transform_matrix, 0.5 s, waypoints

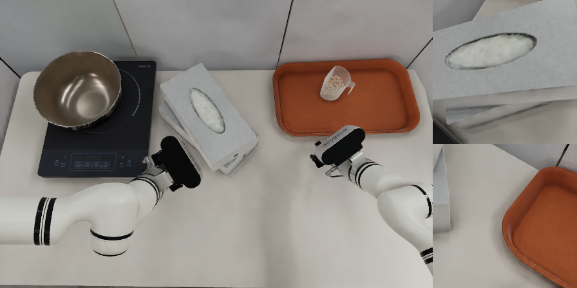R 470 -238 57, 61 21 -76, 56 -79 23, 0. L 395 119 132, 52 -10 -85, -76 -49 -42, 0. Camera 158 -1 858, 37 3 -93, 1 -100 -3
right matrix: 0.558 0.563 0.609 0.470 0.572 -0.793 0.210 -0.238 0.601 0.232 -0.765 0.057; gripper: 0.000
left matrix: 0.378 -0.763 0.524 0.395 -0.864 -0.495 -0.097 0.119 0.333 -0.415 -0.846 0.132; gripper: 0.000

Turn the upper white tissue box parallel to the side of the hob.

right matrix: 0.086 0.787 0.611 0.472 0.853 -0.375 0.363 -0.188 0.515 0.490 -0.703 0.077
left matrix: 0.376 -0.766 0.522 0.410 -0.864 -0.494 -0.103 0.108 0.336 -0.412 -0.847 0.126
